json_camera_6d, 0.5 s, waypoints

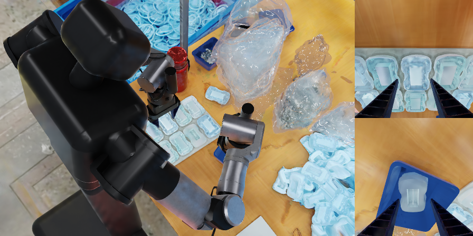R 198 117 1532, 3 37 93, -96 -25 13, 60. L -44 10 1595, 5 52 85, 82 -50 26, 62. Camera 1464, 0 -45 -89
{"right": {"position": [0.198, 0.117, 1.532], "rotation": [-0.283, 0.895, -0.346, -0.959, -0.253, 0.128], "gripper": 0.060}, "left": {"position": [-0.044, 0.010, 1.595], "rotation": [-0.567, -0.690, 0.450, 0.823, -0.504, 0.262], "gripper": 0.062}}

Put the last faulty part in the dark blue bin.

{"right": {"position": [0.142, 0.073, 1.520], "rotation": [0.087, 0.914, -0.397, -0.996, 0.078, -0.039], "gripper": 0.051}, "left": {"position": [-0.080, -0.043, 1.567], "rotation": [-0.503, -0.720, 0.479, 0.862, -0.454, 0.225], "gripper": 0.080}}
